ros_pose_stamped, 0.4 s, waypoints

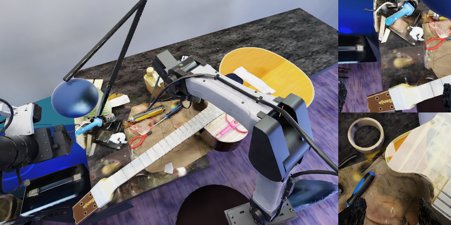R 419 -144 184, 46 -32 -83, -56 -83 1, 52. L 279 271 313, 47 -2 -88, 0 -100 2, 94. Camera 7 0 717, 55 -7 -83, -28 -96 -10
right_pose: {position: {x: 0.4190, y: -0.1445, z: 0.1840}, orientation: {x: 0.913, y: -0.280, z: 0.281, w: 0.091}}
right_gripper: {position: 0.0516}
left_pose: {position: {x: 0.2788, y: 0.2706, z: 0.3133}, orientation: {x: 0.970, y: 0.001, z: 0.245, w: 0.010}}
left_gripper: {position: 0.0940}

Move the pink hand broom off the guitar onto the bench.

right_pose: {position: {x: 0.2553, y: -0.2117, z: 0.1765}, orientation: {x: 0.761, y: -0.531, z: 0.311, w: 0.205}}
right_gripper: {position: 0.0511}
left_pose: {position: {x: 0.2788, y: 0.2705, z: 0.3134}, orientation: {x: 0.970, y: 0.001, z: 0.245, w: 0.011}}
